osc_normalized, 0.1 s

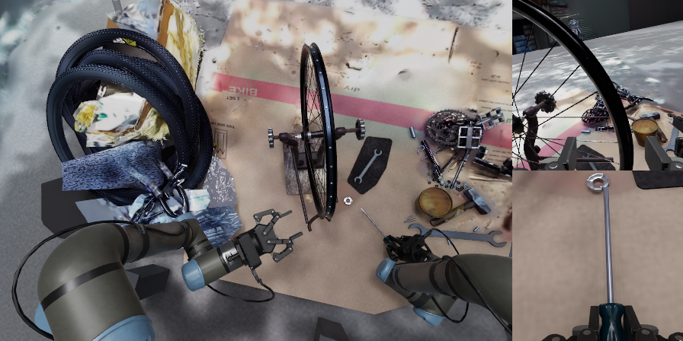R 415 -543 61, 30 46 -84, 77 -63 -7, 24. L 374 -159 466, 64 -74 -19, -77 -63 -14, 62. Camera 350 -158 1227, 19 18 -97, 25 -96 -13

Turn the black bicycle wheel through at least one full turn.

[-0.002, 0.000, -0.050, 0.000, 0.000, 0.000, 0.99, 0.000, 0.000, 0.000, 0.000, 0.000, 0.000, -0.43]
